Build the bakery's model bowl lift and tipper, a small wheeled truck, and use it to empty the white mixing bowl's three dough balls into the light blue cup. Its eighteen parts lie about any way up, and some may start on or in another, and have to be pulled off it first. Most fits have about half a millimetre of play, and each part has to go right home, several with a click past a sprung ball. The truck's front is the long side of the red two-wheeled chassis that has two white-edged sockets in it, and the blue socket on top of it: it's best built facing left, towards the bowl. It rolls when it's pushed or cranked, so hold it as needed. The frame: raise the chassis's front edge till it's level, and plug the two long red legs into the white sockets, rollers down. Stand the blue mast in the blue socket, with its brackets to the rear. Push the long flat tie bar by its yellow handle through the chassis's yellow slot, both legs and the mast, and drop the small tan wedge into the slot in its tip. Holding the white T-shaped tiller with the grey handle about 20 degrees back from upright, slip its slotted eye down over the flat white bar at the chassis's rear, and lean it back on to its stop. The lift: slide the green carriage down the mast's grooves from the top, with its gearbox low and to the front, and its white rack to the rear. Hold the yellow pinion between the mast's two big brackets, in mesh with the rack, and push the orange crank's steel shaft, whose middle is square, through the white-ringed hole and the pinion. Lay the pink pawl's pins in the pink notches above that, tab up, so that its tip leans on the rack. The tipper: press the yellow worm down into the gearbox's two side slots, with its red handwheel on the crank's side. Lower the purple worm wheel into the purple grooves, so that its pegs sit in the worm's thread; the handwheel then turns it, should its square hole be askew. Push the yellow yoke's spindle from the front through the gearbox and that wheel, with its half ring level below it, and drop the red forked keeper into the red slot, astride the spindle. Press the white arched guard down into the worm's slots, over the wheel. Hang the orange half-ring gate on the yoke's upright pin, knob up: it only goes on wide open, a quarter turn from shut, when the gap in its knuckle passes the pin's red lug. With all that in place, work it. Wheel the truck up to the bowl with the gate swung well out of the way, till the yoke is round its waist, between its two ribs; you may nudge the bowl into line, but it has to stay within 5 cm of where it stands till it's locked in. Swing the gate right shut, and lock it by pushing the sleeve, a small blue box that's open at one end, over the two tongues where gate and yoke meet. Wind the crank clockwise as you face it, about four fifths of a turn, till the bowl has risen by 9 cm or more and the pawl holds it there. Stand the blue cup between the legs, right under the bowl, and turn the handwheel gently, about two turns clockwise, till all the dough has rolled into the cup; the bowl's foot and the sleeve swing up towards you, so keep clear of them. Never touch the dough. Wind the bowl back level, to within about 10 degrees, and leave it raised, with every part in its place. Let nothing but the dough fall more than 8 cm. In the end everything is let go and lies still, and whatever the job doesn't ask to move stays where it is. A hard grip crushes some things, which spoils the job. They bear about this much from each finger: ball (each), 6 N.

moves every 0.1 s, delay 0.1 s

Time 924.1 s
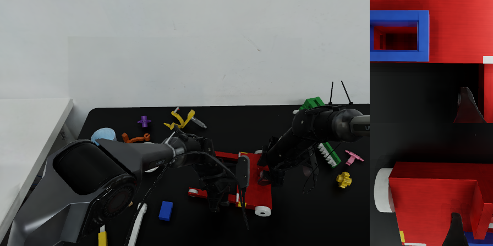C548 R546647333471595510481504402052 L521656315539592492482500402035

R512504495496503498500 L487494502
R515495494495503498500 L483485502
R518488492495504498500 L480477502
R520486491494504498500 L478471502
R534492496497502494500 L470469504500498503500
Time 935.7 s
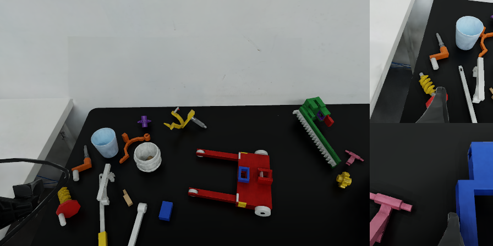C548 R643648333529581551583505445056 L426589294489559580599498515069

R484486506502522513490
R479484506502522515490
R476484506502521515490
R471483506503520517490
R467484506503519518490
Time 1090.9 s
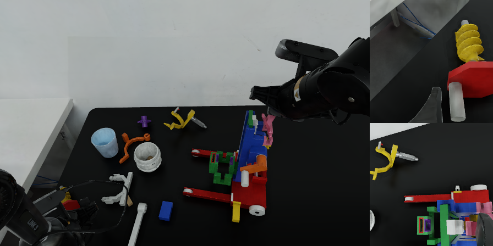C548 R540585331495582557596519480011 L418646308454562563580499560075

hold
hold
hold
hold
R500502500500500501490
R499504499501501502490
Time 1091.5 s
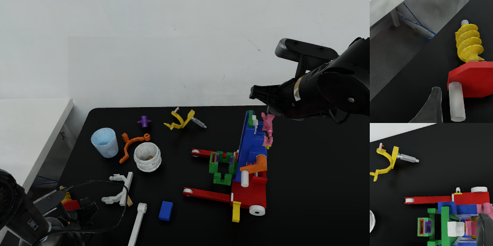C548 R540585332495582557596520480011 L418646308454562563580499560075

R500504499
R501503499
hold
hold
R501499499
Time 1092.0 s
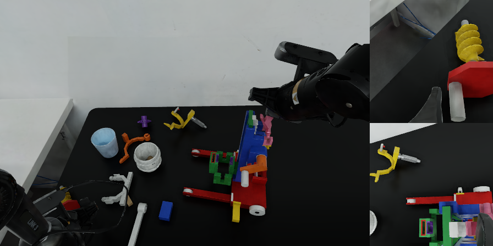C548 R539586332494581558596521480011 L418646308454562563580499560075

R501499499
hold
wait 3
R500501499
R501503499
R500503500
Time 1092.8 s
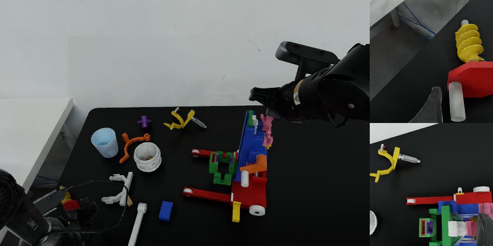C548 R540586332494581558596521480011 L418646308454562563580499560075

R500503500
R500503501
R500504501
R500506500
R500508500
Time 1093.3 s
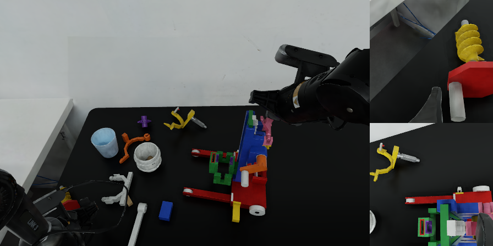C548 R540588332494581558596521480011 L418646308454562563580499560075

R500506500
R500506500
R501506499498501500490
R501508499
R501509498497501499490
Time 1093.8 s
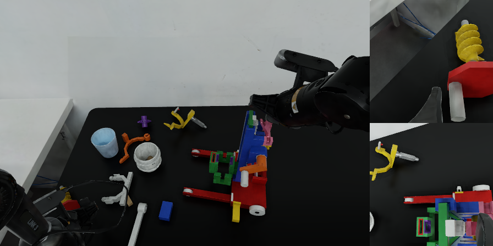C548 R540590331494581558596521480011 L418646308454562563580499560075

R501508498497501499490
R501507499
R501507499
R501507499
R501506499
R500505499498500500490
R500505499
R500505499
R500505499
R500505499
R500504499
R500504499
R500504499
R500504499
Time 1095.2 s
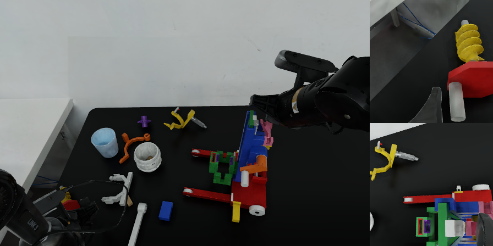C548 R540590331494581558596521480011 L418646308454562563580499560075

R500503499
R500503499
R500503499
R500503499
R500503499
R500503499
R500502499
R500502499
R500502499
R500502499
R500502499 L496506504
R500502499 L492510507
R500502499 L492510507
L494508510
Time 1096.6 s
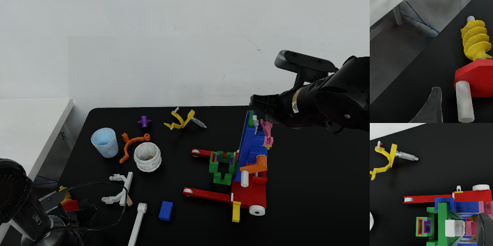C548 R540590331494581558596521480011 L416648307453563562580501560075

R501502500 L496506512
R501502500 L495505512
R501502500 L496505511
R500502499 L496505510
R500502499 L497503509
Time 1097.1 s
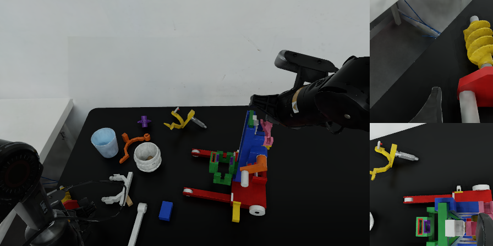C548 R540590331494581558596521480011 L415651310454563562580501559075

R500502499 L497502509
R500502499 L497503509
R500502499 L498502508
R501502500 L499501506
R501502500 L499500505
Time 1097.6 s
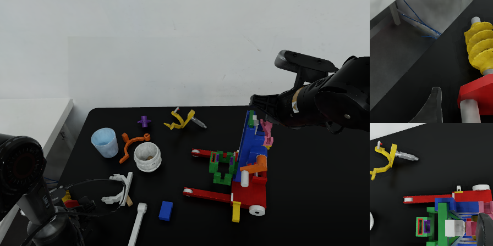C548 R540590331494581558596521480011 L414653312454563562581501559075

R500502499 L499500504
R500502499 L499499504
R500502499 L500499504
R501502499 L500499503
R500502500 L500499502
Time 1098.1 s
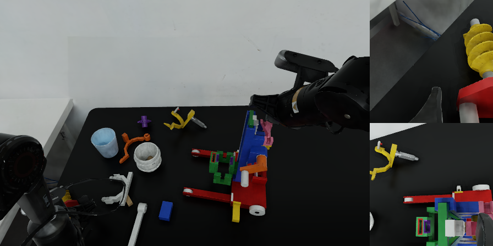C548 R540590331494581558596521480011 L413653313454563563580500559075

R500502499
R500502499
R500502500
R501502500 L500500500500500500460
R501502500 L500500500500500500460
R500502499 L500500500500500500460
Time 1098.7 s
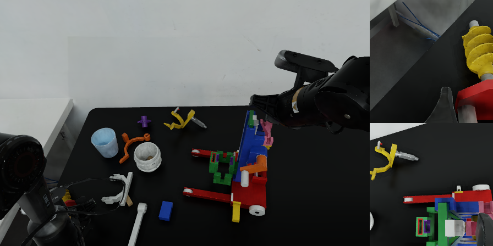C548 R540590331494581558596521480011 L413653313454562563580499559058

R500502499 L500501500500500500460
R500502499 L500501500500500500460
R500502500 L500500500500500500460
R500502499 L500491500
R501502499 L500482500
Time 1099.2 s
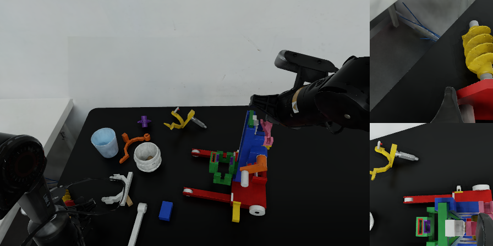C548 R540590331494581558596521480011 L413652313454562563580499559056

R501502500 L500475500
R501502500 L499473499
R500502499 L499483497
R500502499 L500492497
L500497498
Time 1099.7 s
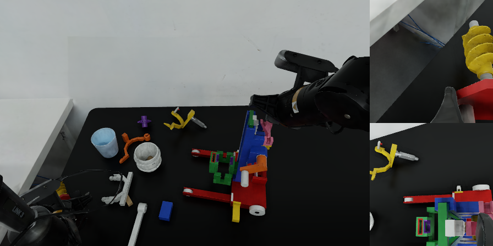C548 R540590331494581558596521480011 L414645313454562564581500559056

R500502500 L500498499
R500502499 L501497500
R500502499 L501498500
R501502500
R501502500
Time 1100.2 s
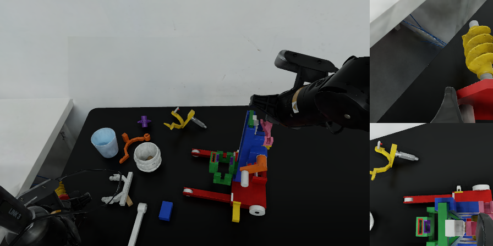C548 R540590331494581558596521480011 L413644313454562563580499560056

R501502499
R499501500499500497490 L511495510503502497490
R497499501499500494490 L522492520507505495490
R497498502500500492490 L529489526509507494490
R496498502500500490490 L534488527510508493490
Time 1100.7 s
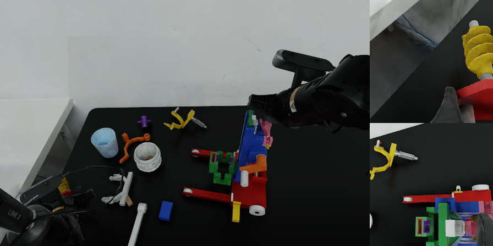C548 R539590332496582557596519480011 L417643316457561566582495558056

R497498501499501490490 L536487527510508492490
R497498501499501491490 L537487526509508492490
R499498501500501494490 L539487523508509492490
R500498501500500496490 L540487522508509492490
R501498501 L540487520508509492490
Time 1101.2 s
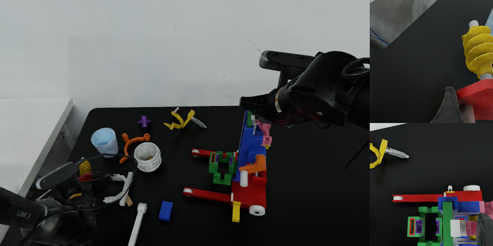C548 R538590332504583556598509480011 L431637326470556577586480548056

R502498501500500498519 L541487518508509492490
R502498501501501498519 L543486516507509491490
R501498501501500498514 L543486515507509491490
R499484499504500500500 L544486513506509491490
R499476496505499501500 L545486511506510491490
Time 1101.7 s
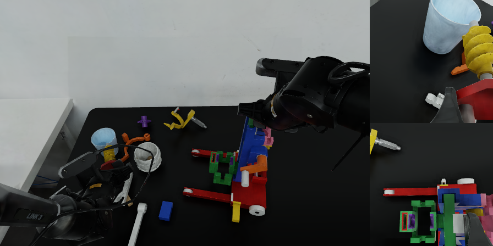C548 R538594331508585552598504479028 L446632332485551585587467535056

R500472493504500502500 L544486510506510492490
R500469492504500502500 L545486508505510492490
R499468492504500502500 L546486506505510491490
R498470491504500502500 L545487505504509491490
R510475497502502504517 L546487502504509491490
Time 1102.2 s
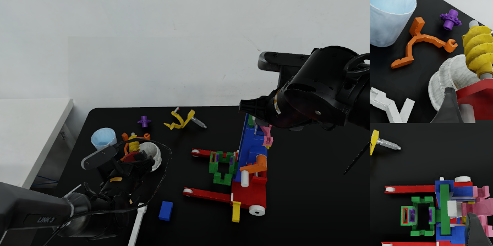C548 R538588327509585552598503479028 L463627335501546589587455522056

R523479503501504505517 L547487501504510492490
R530482507500506505509 L546489499504510492490
R533489512500506505500 L546490497503510492490
R532495516501506505500 L547493495502510492490
R531498518502506505500 L546495494502510493490
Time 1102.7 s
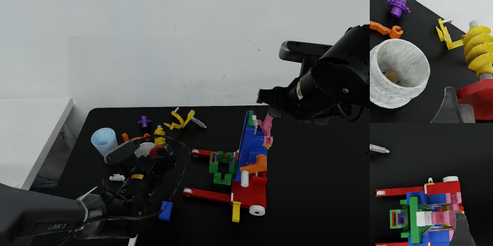C548 R547585328510587548596505472045 L481621335517540590582444509056

R530500520503506506500 L546498492501510493490
R531503520503505506500 L546500490501510493490
R530504519503505505500 L545500489501510494490
R530506519503505504500 L545503488500510494490
R532506518504506504500 L545506487500510494490
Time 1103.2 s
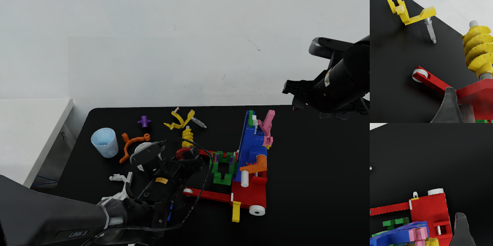C548 R560589334509588546592510462045 L498620331532537587577436499056

R532505517504506504500 L543508486501509495490
R532503515505506504500 L539513485500509496490
R529501514505505504500 L533515487501507497490
R526499512505504503500 L527516489501506497490
R521498510505504503500 L522514491501505497490
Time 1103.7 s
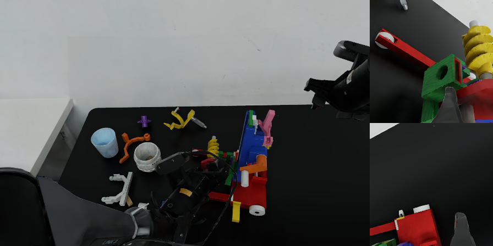C548 R573593339510589545588514454045 L513625325543537582573432492056

R517497509504503502500 L518510493501504498490
R510495508504501501500 L513509496501503498490
R505493507504500501500 L508510498
R502492506505500500500 L505510499
R501491506505500500500 L504509499
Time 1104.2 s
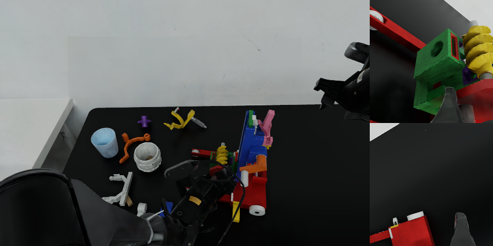C548 R578595340509589545586515451045 L517629323547536581571431489056

R501491506505500500500 L503510499
R502491505505500500500 L502512499
R502492505504500500500 L502514499
R502493503 L501515498
R502495501 L500513498
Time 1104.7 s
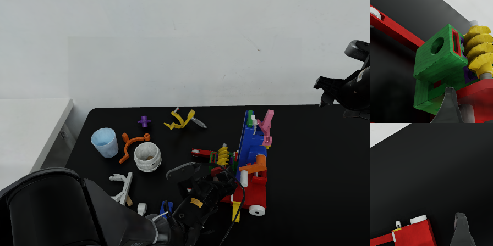C548 R578594341509588547586517452045 L518631323548534581571430488056

R501495501 L500509499
R501496500 L499507499
R500497500 L500505499
L499505499
L499505499
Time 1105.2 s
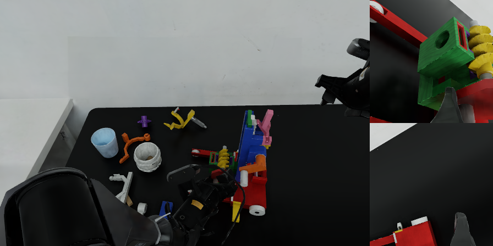C548 R578593341509587548586518452045 L518632323548535580571430488056

L500504500
L500502500
hold
hold
hold
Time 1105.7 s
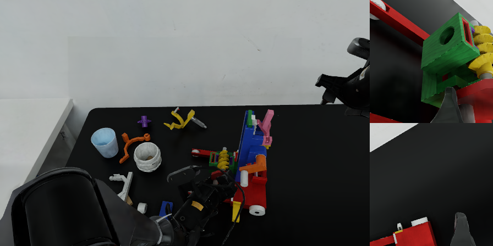C548 R578593341509587548586518452045 L518633322548535580571430488056

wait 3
L500502500
L500503499
L500504499
L500505499
L500505499
L500505499
L500505499
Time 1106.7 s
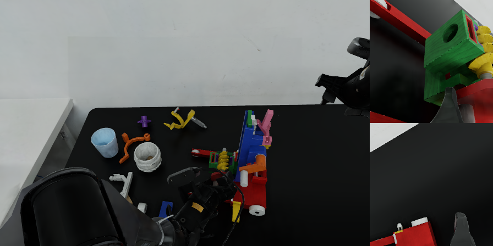C548 R578593341509587548586518452045 L518635322548535581571430488056

L500505499
L500505499
L500504499
L501506499
L501508499
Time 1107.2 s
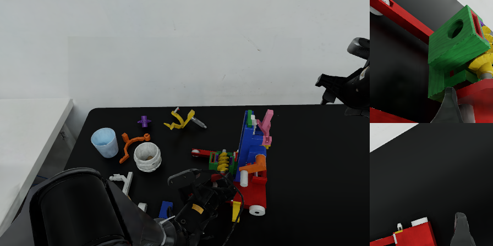C548 R578593341509587548586518452045 L518636322548535581571430488056

L501507499
L501507500
L500509500
L500508500
L501508500
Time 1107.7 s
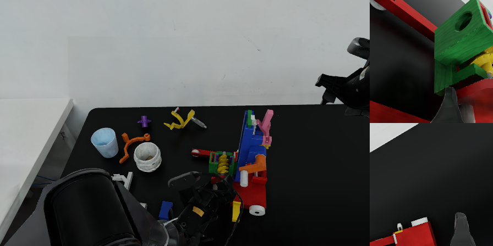C548 R578593341509587548586518452045 L519639322548535581571430488056

L501509500
L501507500
L500509499
L499512498497500502490
L499511498497500502490
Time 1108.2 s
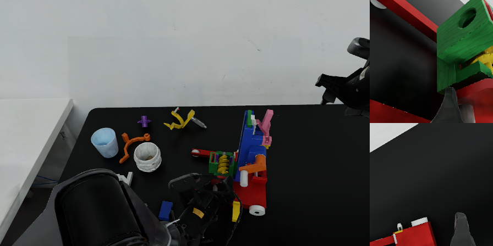C548 R578593341509587548586518452045 L519640322548533581570430487056

L499514497496500502490
L498516496495500503490
L498516496495500503490
L497518495494500504490
L496521495494500504490
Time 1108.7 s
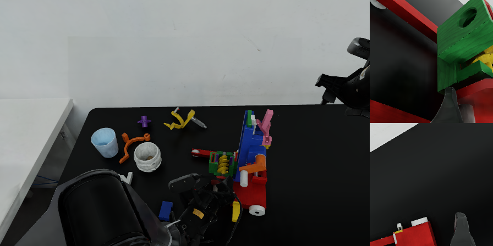C548 R578593341509587548586518452045 L519640322548532581570430486056

L496521495494500504490
L496523494493500504490
L496520494493500504490
L495520494493500505490
L494522493493500505490
